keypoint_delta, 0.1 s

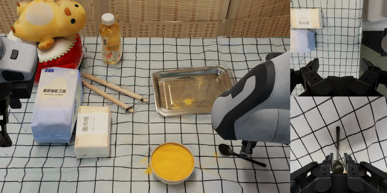R 269 829 507, -1 100 0, -41 0 -91, 23. L -264 584 412, 0 100 -1, 2 -1 -100, 85. Camera 884, 0 77 64, 100 0 0

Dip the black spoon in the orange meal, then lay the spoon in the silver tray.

R501512504501501494503501502
